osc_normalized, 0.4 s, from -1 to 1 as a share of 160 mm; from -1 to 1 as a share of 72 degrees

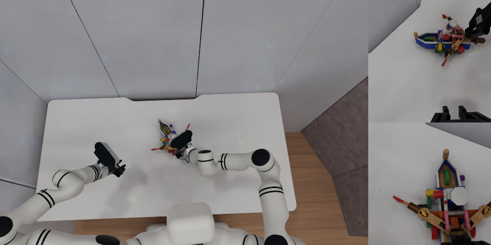R 401 26 75, 38 25 -89, 56 -83 0, 14. L 316 276 187, 34 -30 -89, -78 -63 -9, 21. Camera 68 22 1350, 34 -1 -94, -3 -100 0

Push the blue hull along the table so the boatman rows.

[0.141, 0.095, -0.003, -0.003, 0.003, 0.004, 0.69, 0.000, 0.000, 0.000, 0.000, 0.000, 0.000, 0.33]
